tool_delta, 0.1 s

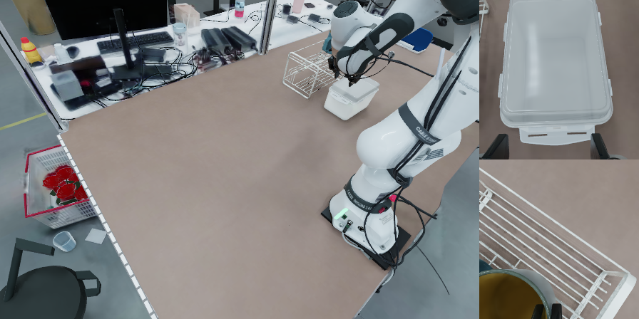R 527 507 1312, -24 97 6, 20 -1 98, 9. L 482 552 951, 41 85 32, 61 0 -79, 69. Camera 750, 6 75 66, 100 -8 0

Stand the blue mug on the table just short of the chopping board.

R508499471501500500491 L500500500500500500499
